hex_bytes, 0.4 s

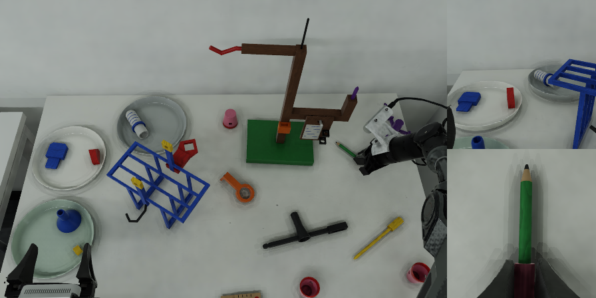R 351 893 484, -35 89 31, 71 4 70, 12. L -294 713 195, -2 8 100, 100 2 2, 89. Camera 912, 0 87 50, 100 0 0

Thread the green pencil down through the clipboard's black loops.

7FA7FF802800800800FE7800800800800800800000
